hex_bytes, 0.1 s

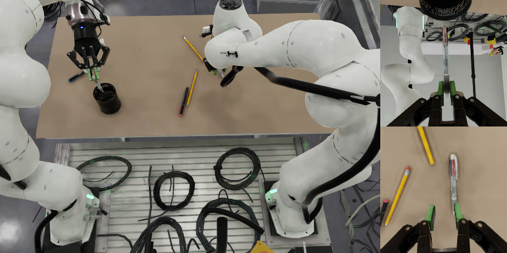R 130 989 698, 1 100 1, 94 -1 35, 32. L -294 812 545, 19 45 -87, 98 0 21, 10. Camera 1049, 1 91 42, 100 -1 0

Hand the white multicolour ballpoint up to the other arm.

7FE8308088008008009CA800800800800800800FFC
